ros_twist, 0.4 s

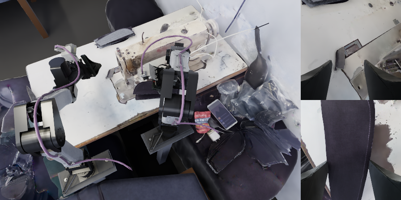R 199 -248 64, 26 47 -84, 93 -37 8, 63. L 395 -8 134, 67 -69 -28, -55 -71 44, 50. Camera -203 -9 857, 40 -19 -90, -44 -90 -1

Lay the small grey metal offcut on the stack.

right_twist: {linear: {x: 0.001, y: -0.006, z: -0.034}, angular: {x: -0.01, y: 0.00, z: 0.01}}
right_gripper: {position: 0.040}
left_twist: {linear: {x: 0.019, y: -0.059, z: -0.070}, angular: {x: 0.49, y: -0.17, z: -0.51}}
left_gripper: {position: 0.049}
